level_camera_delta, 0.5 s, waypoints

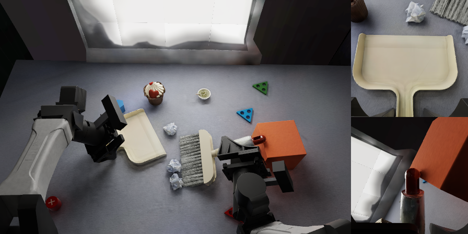R 138 701 349, 14 17 98, 45 87 -22, 66. L -190 757 369, 51 83 23, 44 -2 -90, 48. Camera 771, 0 84 54, 100 0 0

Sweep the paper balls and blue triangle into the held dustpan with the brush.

R501502500499500499499 L499496505503500501499
